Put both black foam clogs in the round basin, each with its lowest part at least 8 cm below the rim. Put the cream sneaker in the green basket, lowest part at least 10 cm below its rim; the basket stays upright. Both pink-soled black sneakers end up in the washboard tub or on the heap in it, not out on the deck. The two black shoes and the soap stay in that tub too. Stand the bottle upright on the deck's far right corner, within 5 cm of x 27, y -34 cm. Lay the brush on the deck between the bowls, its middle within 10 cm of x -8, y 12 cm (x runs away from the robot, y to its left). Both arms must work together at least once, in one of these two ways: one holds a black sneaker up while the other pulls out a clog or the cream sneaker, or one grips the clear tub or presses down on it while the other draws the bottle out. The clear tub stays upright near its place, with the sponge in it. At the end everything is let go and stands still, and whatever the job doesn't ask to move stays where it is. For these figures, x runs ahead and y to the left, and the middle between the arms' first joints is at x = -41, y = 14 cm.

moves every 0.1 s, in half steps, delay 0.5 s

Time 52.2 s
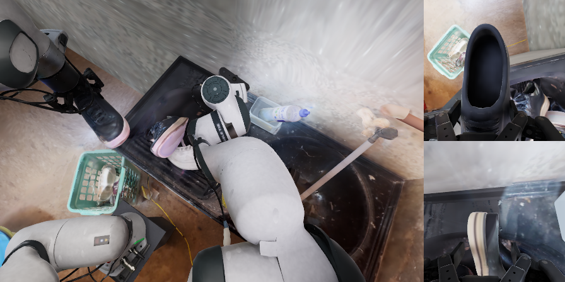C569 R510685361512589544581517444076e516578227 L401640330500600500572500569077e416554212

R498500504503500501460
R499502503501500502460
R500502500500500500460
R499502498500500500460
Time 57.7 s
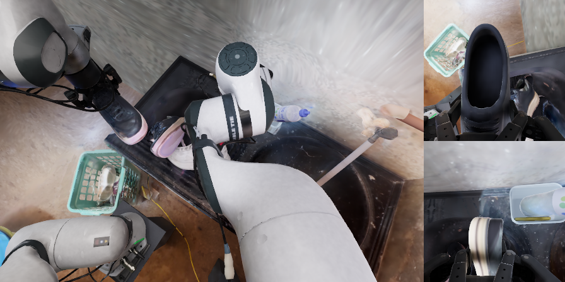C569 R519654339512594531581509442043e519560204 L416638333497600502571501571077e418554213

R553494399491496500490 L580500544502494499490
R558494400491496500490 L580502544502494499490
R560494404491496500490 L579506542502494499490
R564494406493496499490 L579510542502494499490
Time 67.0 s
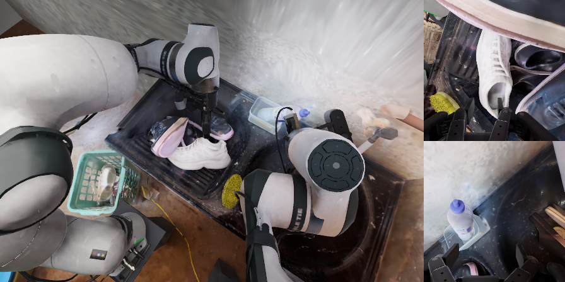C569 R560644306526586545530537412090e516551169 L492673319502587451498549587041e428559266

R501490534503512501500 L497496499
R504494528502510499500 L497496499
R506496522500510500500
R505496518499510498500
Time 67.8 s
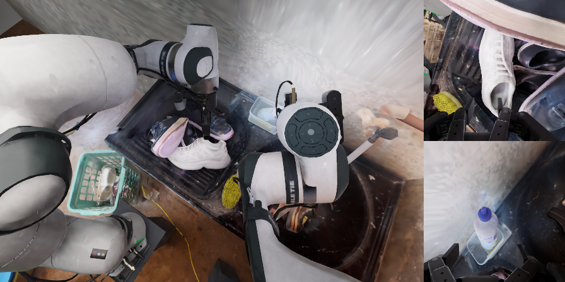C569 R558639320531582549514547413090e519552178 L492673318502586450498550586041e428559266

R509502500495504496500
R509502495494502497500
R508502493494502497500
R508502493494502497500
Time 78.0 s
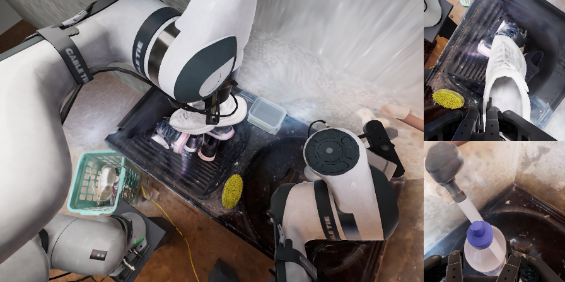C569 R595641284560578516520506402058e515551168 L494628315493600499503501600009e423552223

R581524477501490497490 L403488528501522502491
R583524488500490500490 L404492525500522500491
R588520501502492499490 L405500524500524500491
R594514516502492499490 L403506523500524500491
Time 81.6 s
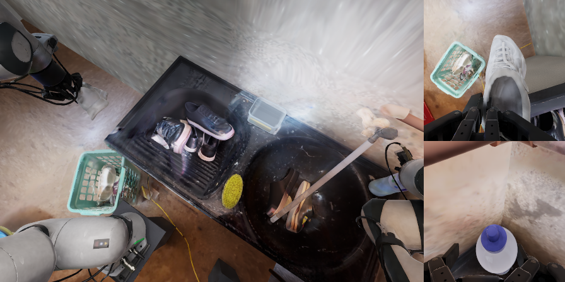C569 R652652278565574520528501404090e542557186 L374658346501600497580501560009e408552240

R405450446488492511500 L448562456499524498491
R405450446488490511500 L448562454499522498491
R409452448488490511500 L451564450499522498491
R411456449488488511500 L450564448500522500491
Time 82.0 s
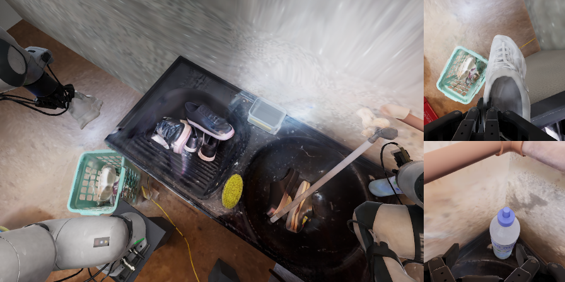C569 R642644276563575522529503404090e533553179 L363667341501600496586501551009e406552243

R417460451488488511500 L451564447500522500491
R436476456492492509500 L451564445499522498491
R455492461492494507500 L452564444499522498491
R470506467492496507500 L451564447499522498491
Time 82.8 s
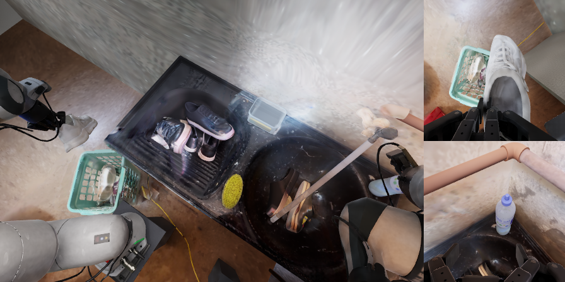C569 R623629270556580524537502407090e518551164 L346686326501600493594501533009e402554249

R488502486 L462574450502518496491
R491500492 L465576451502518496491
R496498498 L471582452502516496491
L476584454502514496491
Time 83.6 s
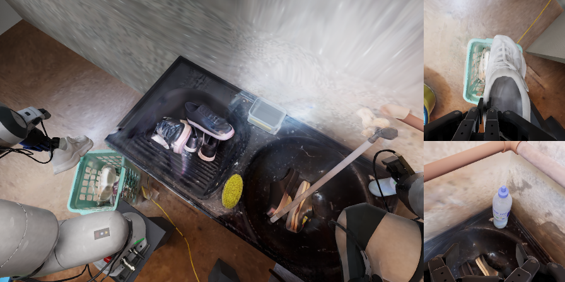C569 R620630266553582522538500408090e515551160 L331705310500600490599502515009e396558260

R504502502 L507596464506508499491
R504502502 L512594465508506498491
R504502502 L516588468508506498491
R504502502 L514568476506504499491
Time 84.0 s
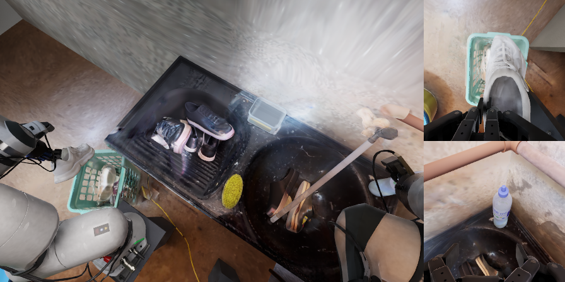C569 R619630266553582522538500408090e515551160 L327717304500600491600501509009e391563268

R505502501 L516554479506502499491
R505500501 L516544484
R505498501 L516538488506502499491
R504498502 L516532488
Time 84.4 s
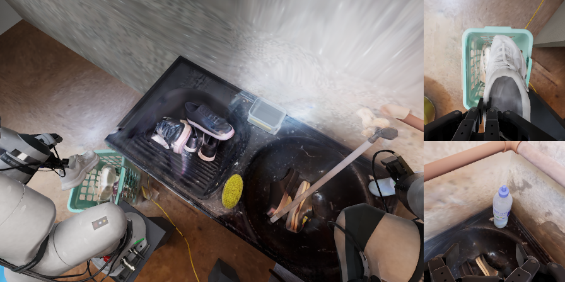C569 R619630267553582522538500408090e515551160 L327731299500600494600501505009e384569274

R504496502 L515528489
R502496503 L514524488
R502496503 L513520490503500501491
L513520490
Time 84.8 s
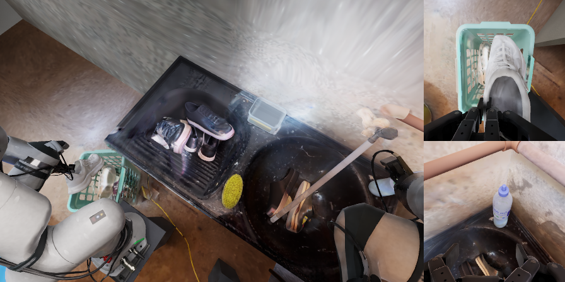C569 R619630266553582522538500408090e515551160 L328740296500600497600500503009e376574276

L513520490
L512516489503500498491
L510510490
L508506491
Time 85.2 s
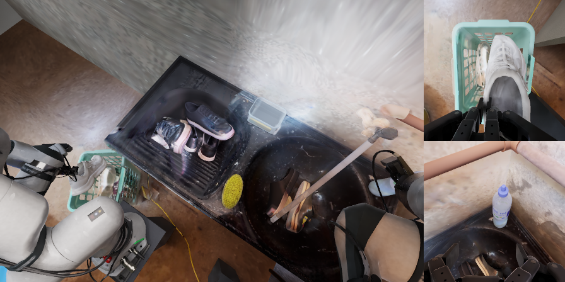C569 R620630266553582522538500408090e515551160 L330744295500600498600500503009e372577276

L507502492
L506500494
L507500496
L507500496
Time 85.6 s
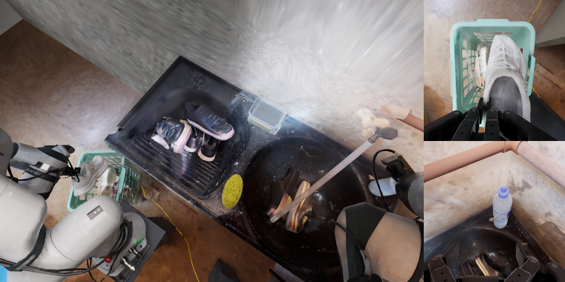C569 R620630267553582522538500408090e515551160 L330747295500600499600500503009e370579276

L506500494
L504500495
L502498496
hold
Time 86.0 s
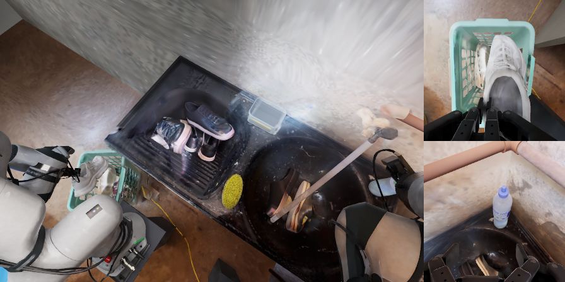C569 R620630267553582522538500407090e515551161 L331747294500600500600500503009e369579275

hold
hold
L500526500
L501552502
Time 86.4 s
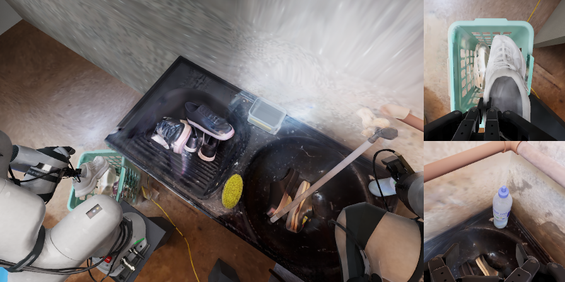C569 R620630267553582522538500407090e515551161 L331747294500600500600500503009e369579275

L501582502
L499602503
L496614505
L495620507
L494620510
L494620510
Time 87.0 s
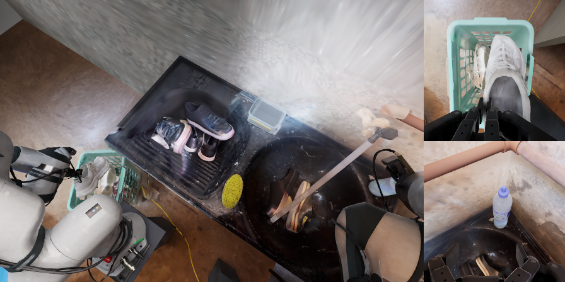C569 R620630267553582522538500407090e515551161 L332750294500600500600500503009e367581275

L494620513
L495620512
L494620510
L496620509
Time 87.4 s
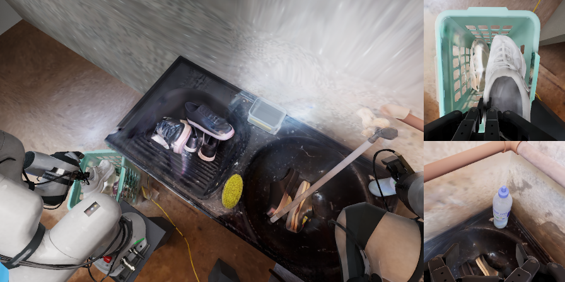C569 R620630267553582522538500407090e515551161 L333763293500600500600500503009e359593278

L498620508
L497620506
L499612503
L499604498
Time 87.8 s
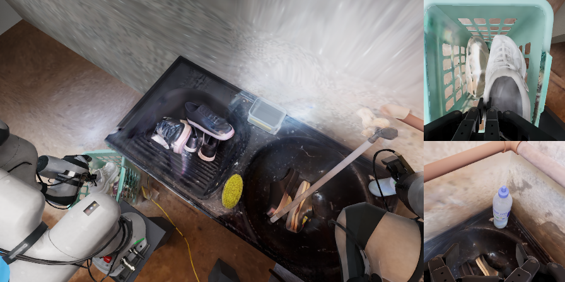C569 R620630267553582522538500407090e515551161 L334778293500600499600500503009e353607281

L500594491
L498586485
L498580480
L501578477
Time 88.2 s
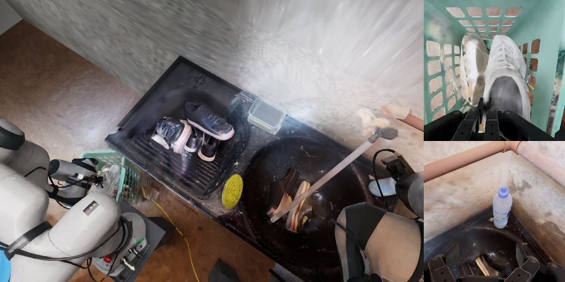C569 R620630267553582522538500407090e515551161 L334792293501600499600499503009e350622282

L502576476
L501576474
L502560483
L501542490
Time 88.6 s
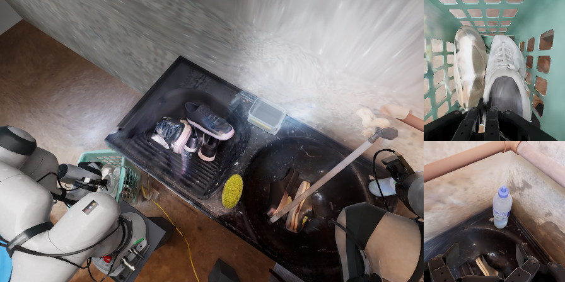C569 R620630267553582522538500407090e515551161 L334804291501600499600499503009e348633281

L500526496501500502527
L499516498500502500527
L500516500500502500526
L500516500500502500516
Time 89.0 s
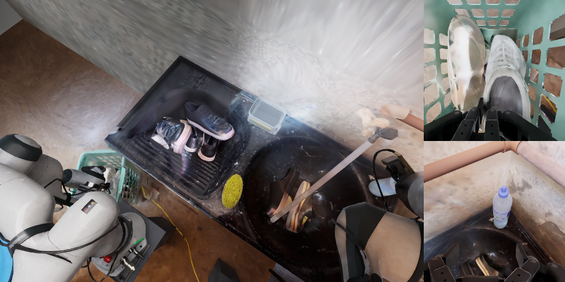C569 R620630267553582522538500407090e515551161 L335812287501600500600499504009e347641278

L499516498500500500507
L498514497
L498510497
L498506497
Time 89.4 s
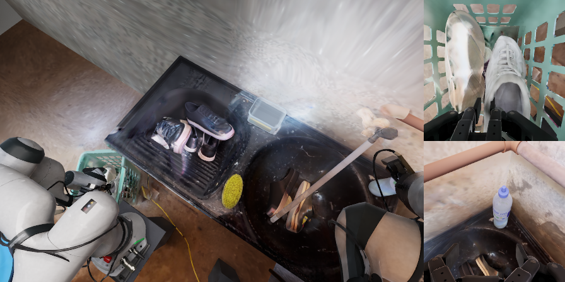C569 R620630267553582522538500407090e515551161 L335814286500600500600500504024e346645277

hold
hold
hold
hold
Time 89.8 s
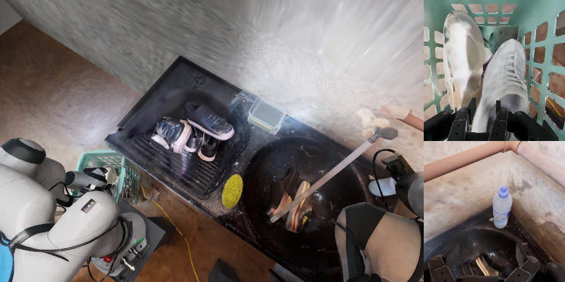C569 R620630267553582522538500407090e515551161 L335816286500600500600500503036e347646277

L500468500
L500438500
L502394499
L503354498
L510324497
L517354493
L527350487
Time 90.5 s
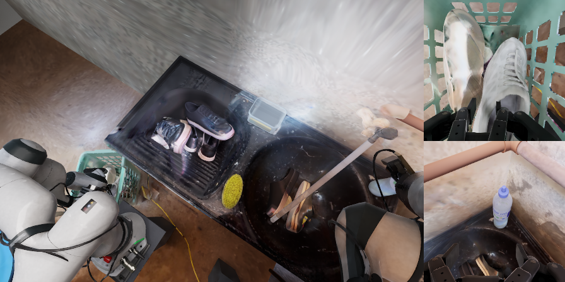C569 R620630267553582522538500407090e515551161 L334816286500600500600500504036e347645277

L534348483497502495500
L537336484496502493500
L535342485496502493500
L536352486496500493500
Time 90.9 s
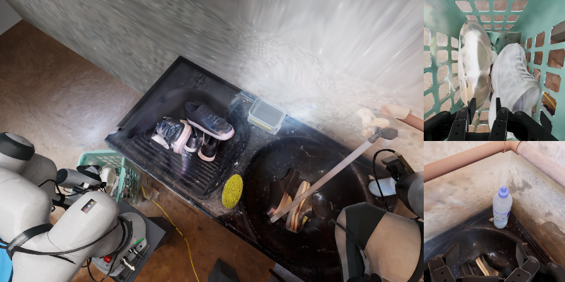C569 R620630267553582522538500407090e515551161 L331803288498600501600502504036e346633278

L538392485496500493500
L537428484496500493500
L536458482496502493500
L531476482496502493500
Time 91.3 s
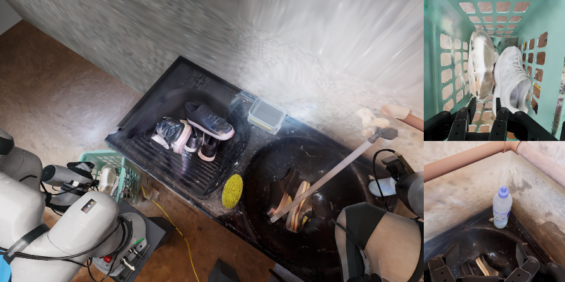C569 R620630267553582522538500407090e515551161 L330785288497600501600503504036e347616277

L529482486496502493500
L525482488497502495500
L518482492
L511484496
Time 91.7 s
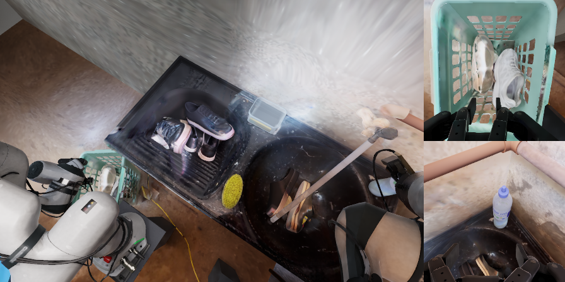C569 R620630267553582522538500407090e515551161 L331772288497600502600503504036e351602275

L505488497
L502494499
hold
L497504499
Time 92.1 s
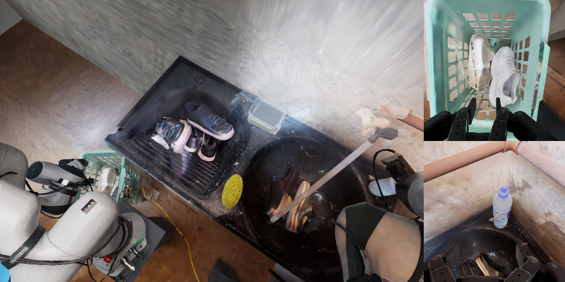C569 R620630267553582522538500407090e515551161 L334771287499600501600501504036e352601275

L497506499
L497506499
L498506501
L498506501
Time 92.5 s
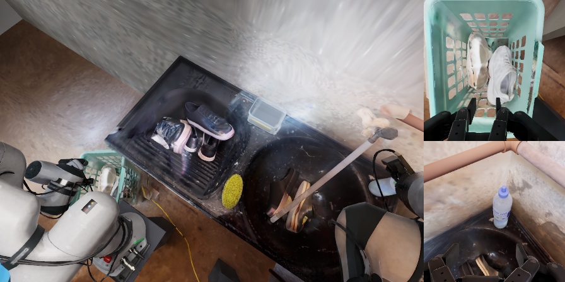C569 R620630267553582522538500407090e515551161 L335768286500600500600500503036e353598274

L498506501
L498506501
L498506501
L498506501
L498506501
L498504501
L497504502
L497502502
L497502502
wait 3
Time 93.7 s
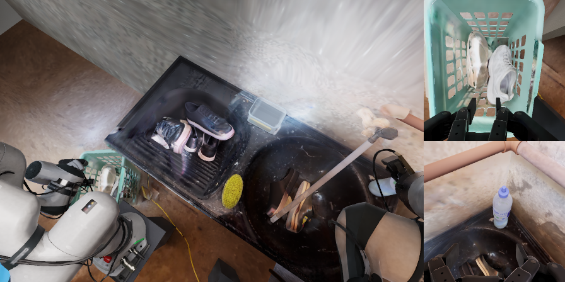C569 R620630267553582522538500407090e515551161 L335769286500600500600500503036e353598274

hold
hold
hold
hold
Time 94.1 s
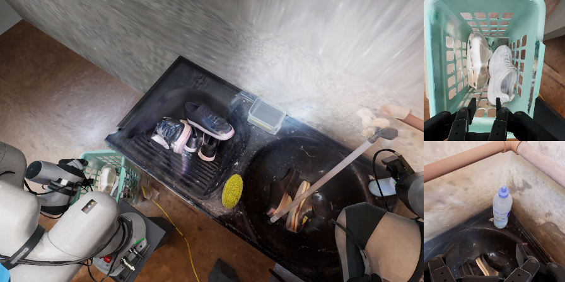C569 R620630267553582522538500407090e515551161 L335769286500600500600500503036e353599275

done
